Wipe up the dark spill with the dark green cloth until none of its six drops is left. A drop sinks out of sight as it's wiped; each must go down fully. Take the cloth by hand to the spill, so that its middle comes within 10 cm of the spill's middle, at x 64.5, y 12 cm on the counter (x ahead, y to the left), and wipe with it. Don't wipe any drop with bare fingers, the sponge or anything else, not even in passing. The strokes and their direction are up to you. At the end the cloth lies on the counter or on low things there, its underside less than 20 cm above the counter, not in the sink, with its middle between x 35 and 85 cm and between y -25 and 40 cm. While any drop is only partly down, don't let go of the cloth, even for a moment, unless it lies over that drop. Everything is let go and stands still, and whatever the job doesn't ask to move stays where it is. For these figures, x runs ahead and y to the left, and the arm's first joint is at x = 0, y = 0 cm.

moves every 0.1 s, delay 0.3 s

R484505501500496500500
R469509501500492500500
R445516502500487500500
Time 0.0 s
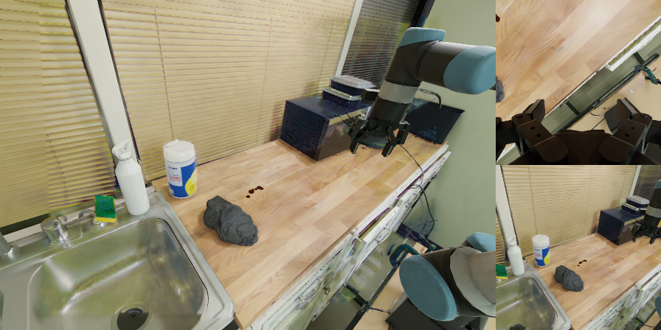C533 R596574387500600501600500495085

R433520503500485500500
R423523503499483500500
R422524503499482499500
R422524502499481499500
R422524502500480499500
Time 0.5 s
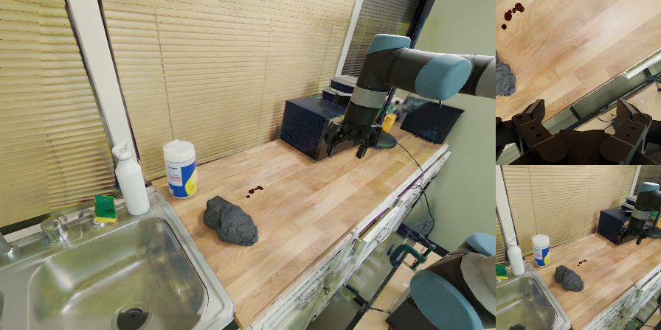C533 R573581389499600501599500514085

R423523503500479500500
R423524503500479500500
R422525503499480500500
R422524502499481500500
R423527502499482500500
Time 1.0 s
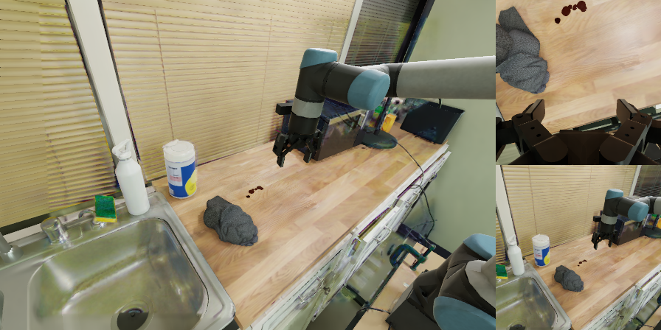C533 R538591391500600501590500544085

R424530502500483499500
R431537502500485499500
R438542501500487499500
R461541500499492500500
R478536499500497500500
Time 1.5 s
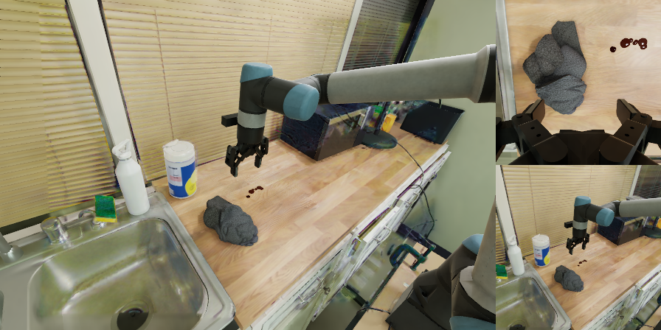C533 R501605393500600500573500568085

R495520499
R498511499
R501503499
R501503498
R501502498
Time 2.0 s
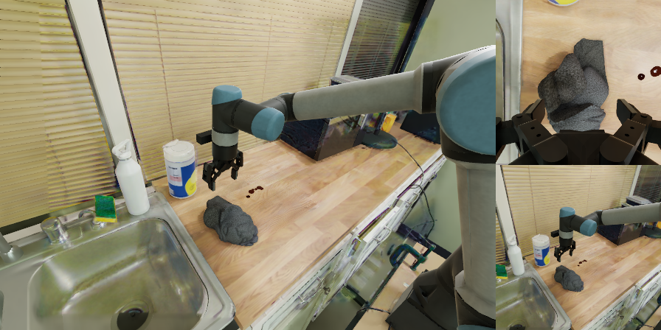C533 R493615393500600501570500571085

R501502499
R501502499
R501502499
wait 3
R500513499
R499526498499499500500
R499541497
R499546497499498500500
R500544498
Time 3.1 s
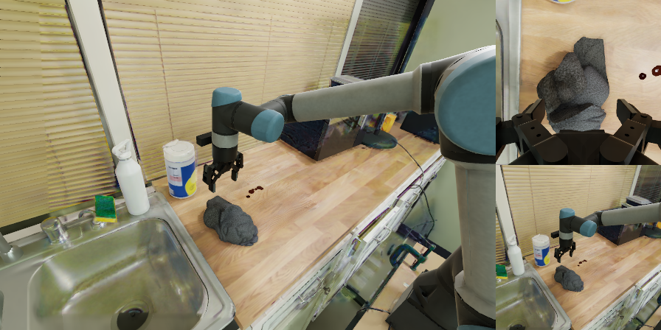C533 R493620392500600500570500571085

R500537499
R500529500
R500525500
R500514500500500500460
R500506499500500500460
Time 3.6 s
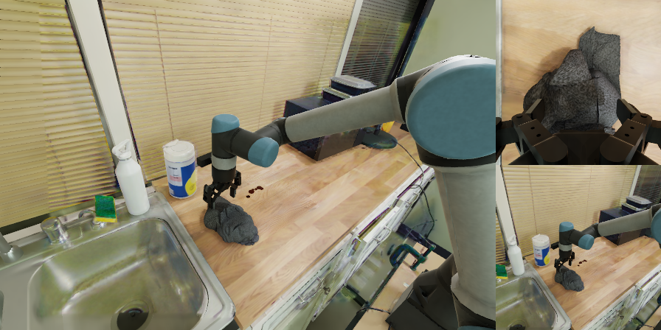C533 R493638392500600500569500572085

R500500500500500500460
R500499500500500500460
R500499500500500500460
R500498500500500500460
R500497500500500500470
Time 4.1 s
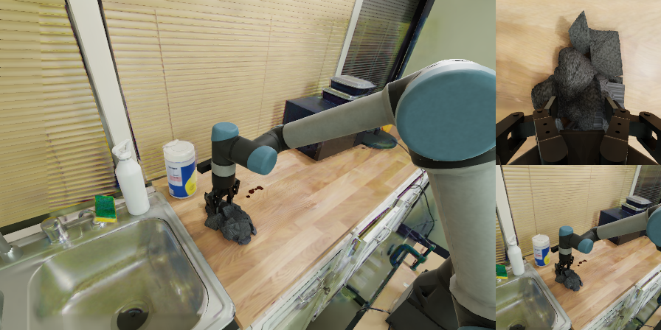C533 R493641392500600500569500573043

R500497500500500500485
R499496500500500500490
R499496501500500500490
R499496501500500500490
R499497501
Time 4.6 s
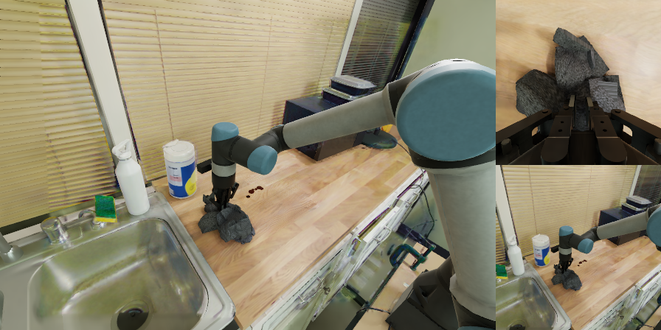C533 R493641391500600499569500573011

R499497501
R499498501
hold
hold
hold
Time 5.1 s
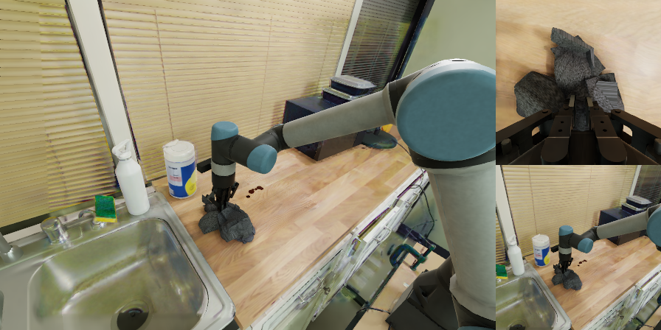C533 R493640392501600499569500573011

hold
hold
hold
hold
hold
R510500512
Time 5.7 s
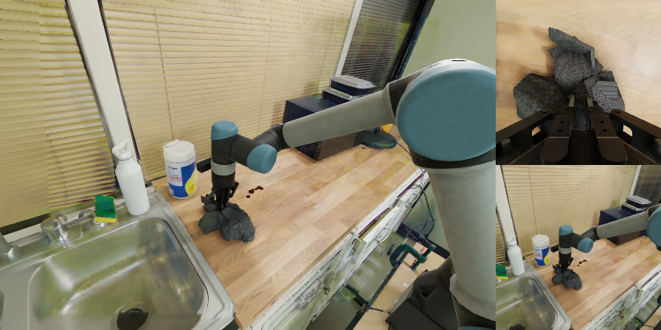C533 R493640392501600499569500573011

R519501525
R530502539
R534503544
R539503546501501500490
R540503545
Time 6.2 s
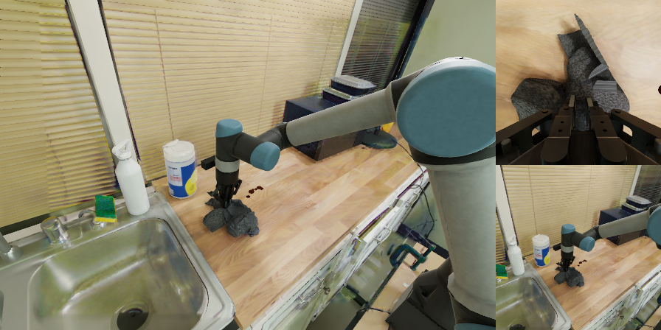C533 R498640399500600499569500573011

R541504543
R542504543
R543504542
R543503542
R543504542
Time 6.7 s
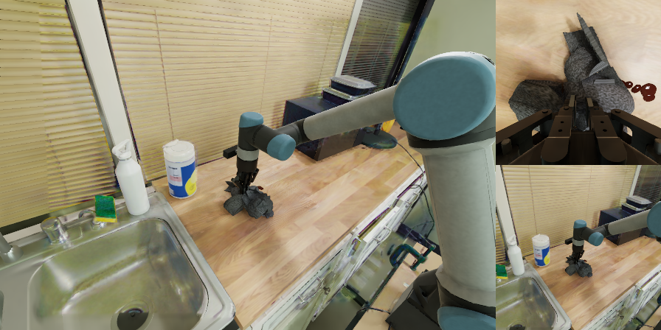C533 R515640419500600500569500572011

R543504542
R543504542
R542504541
R524504532
R507504523
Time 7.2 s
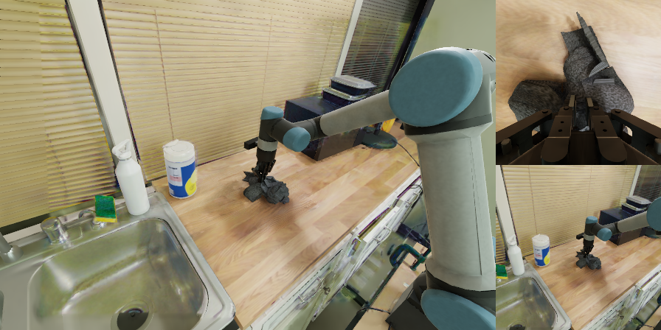C533 R534640439500600500569500572011

R483504496
R472505475
R462505458
R460504456
R460504455
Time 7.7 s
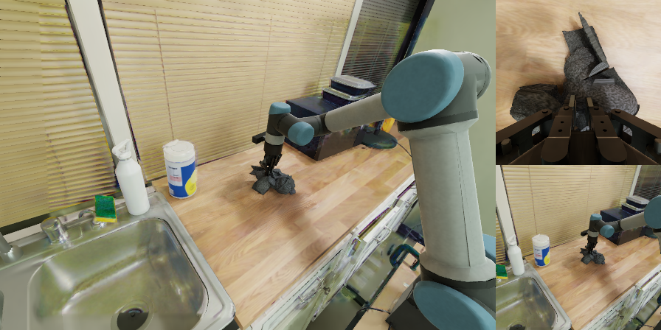C533 R535640444500600501569500572011

R460504455
R462504461
R463503466
R482503492
R500504513
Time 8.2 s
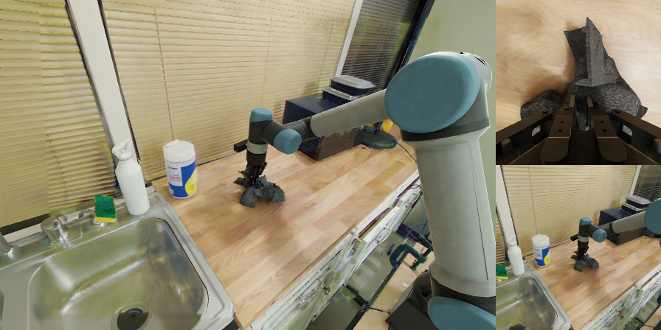C533 R517640425500600501569500572010

R524504534
R534504539
R542504542
R542504543
R542504542
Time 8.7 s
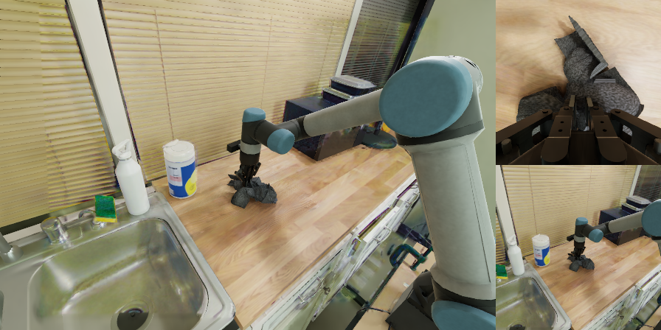C533 R518640431500600501569500572010

R542504542
R542504542
R543504542
R536505535
R529505527
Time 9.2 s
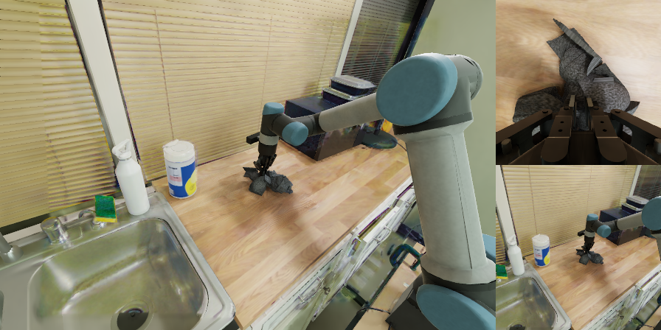C533 R536640450500600501569500572010

R515505514
R507505505
R501506499
R501505499
R501505499
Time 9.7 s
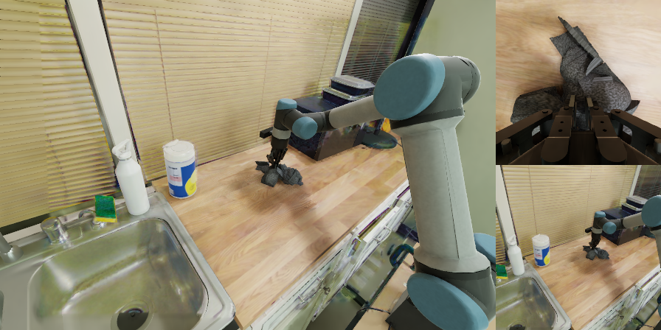C533 R547640461500600501569500572010

R501505499
R501505499
R501504499
R501504499
R501504499
R501504499
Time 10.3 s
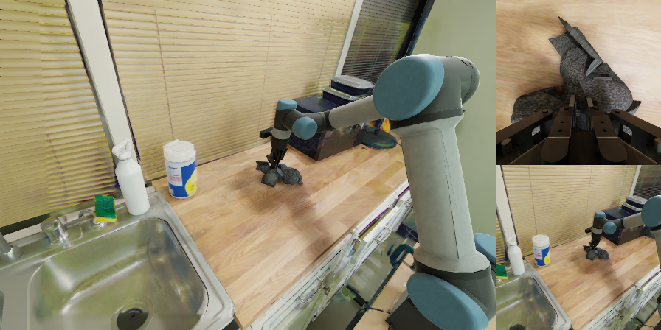C533 R547640461500600501569500572010

R501504499
R501504499
R501504499
R501504499
R501504499
R501504499
R501504499
R501504499
R501504499
R501504499
R501504499
R501504499
R501504499
R501504499
R501504499
R501504499
R501504499
R501504499
R501504499499500500540
R501504499499500500540
R501504499499500500540
R501504499500500500540
R501503499500500500540
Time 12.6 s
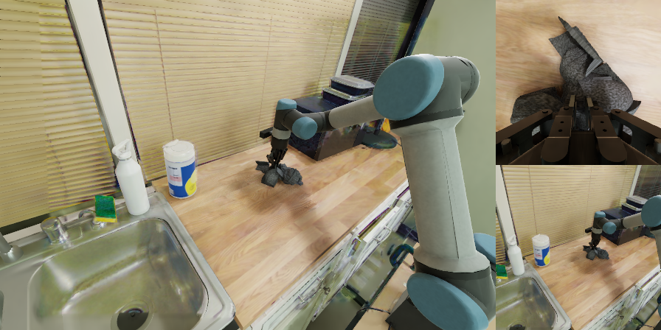C533 R547640461500600500569500572021

R501503499500500500540
R500501499500500500529
R500500500500500500517
R500500500500500500505
hold
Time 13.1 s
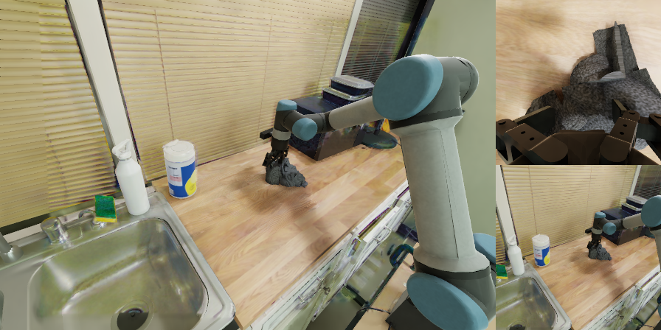C533 R547641461500600500569500572080

hold
hold
hold
hold
hold
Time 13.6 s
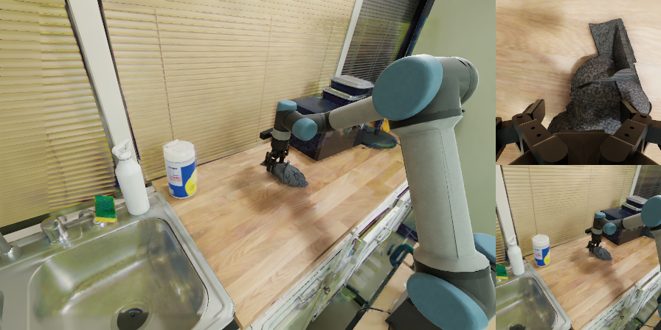C533 R547641461500600500569500572085

hold
R500487500
R500475500
R500457500
R500449501
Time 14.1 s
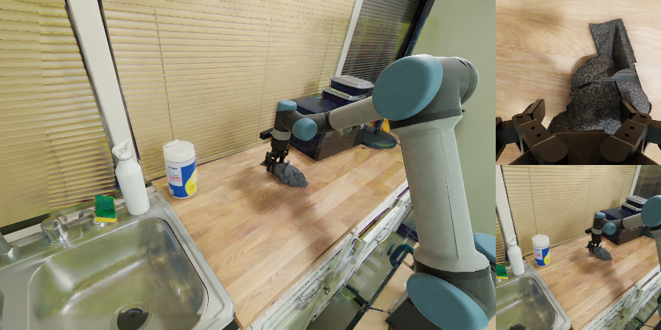C533 R547640461500600500569500572085

R499444501
R499447501
R499457501
R500467501
R500482501
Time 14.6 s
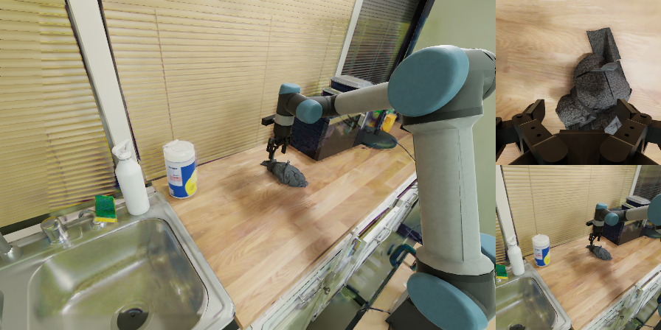C533 R547621461500600500569500572085

R500490501
R500496501
R500496501
R500497501
hold
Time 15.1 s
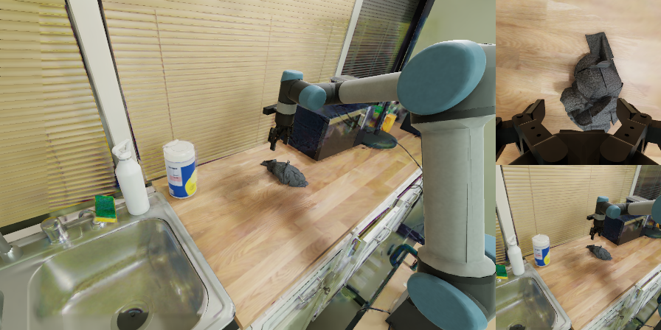C533 R547613461500600500569500572085

hold
hold
hold
hold
hold
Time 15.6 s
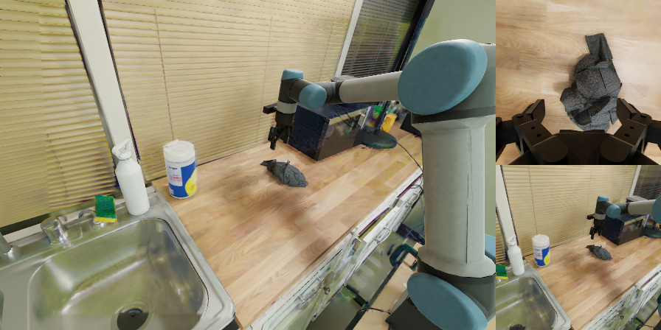C533 R547613461500600500569500572085

hold
hold
hold
hold
hold
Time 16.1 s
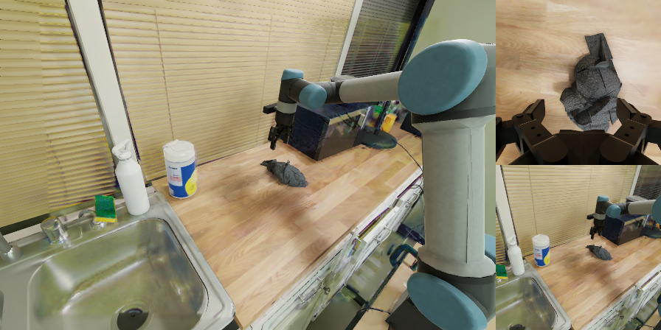C533 R547613461500600500569500572085

hold
hold
hold
hold
hold
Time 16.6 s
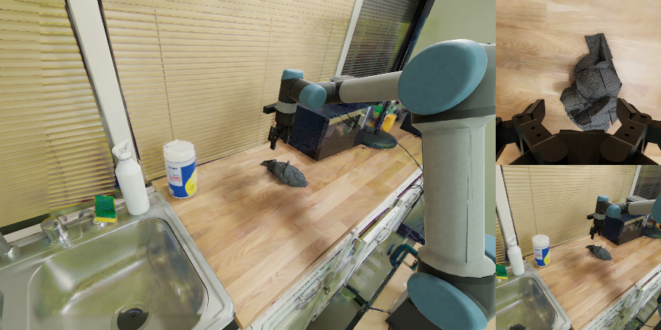C533 R547613461500600500569500572085

done
